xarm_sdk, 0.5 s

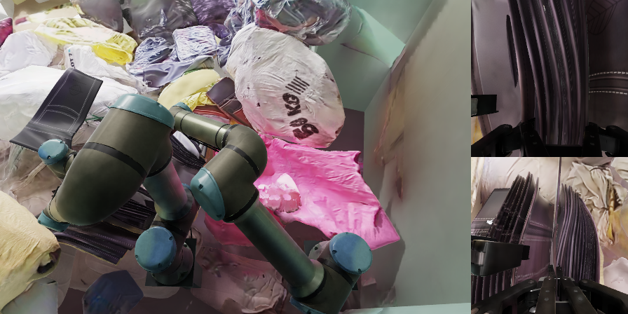R 287 543 163, -45 43 -78, 79 -21 -57, 3. L 214 604 168, -9 9 -99, -90 41 12, 53. Camera -159 32 1140, 50 2 -87, 2 -100 -1
right.set_servo_cartesian([287.4, 542.7, 163.4, -143.9, -14.3, 65.3])
right.set_gripper_position(33)
left.set_servo_cartesian([213.8, 603.6, 168.3, 173.1, 2.8, -114.8])
left.set_gripper_position(519)

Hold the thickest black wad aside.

right.set_servo_cartesian([283.8, 547.6, 148.6, -143.1, -14.2, 65.5])
right.set_gripper_position(0)
left.set_servo_cartesian([213.9, 603.5, 168.3, 173.1, 2.8, -114.8])
left.set_gripper_position(154)
